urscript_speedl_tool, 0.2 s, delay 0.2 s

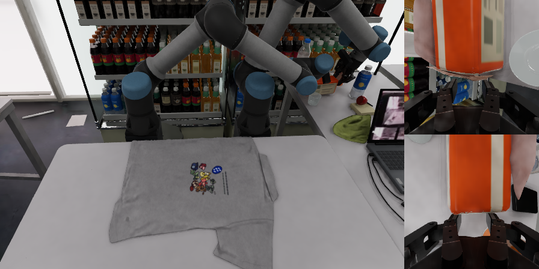R 719 656 1222, -21 94 26, -17 -30 94, 40. L 520 668 1185, 5 74 67, 12 66 -74, 40. Camera 738, 1 65 76, 100 -1 0

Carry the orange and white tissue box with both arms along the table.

speedl(in_tool([-0.023, 0.001, -0.005, 0.00, 0.00, 0.00]), a=5) # right
rq_move(135) # right
speedl(in_tool([-0.027, 0.002, -0.005, 0.00, 0.00, 0.00]), a=5) # left
rq_move(136) # left
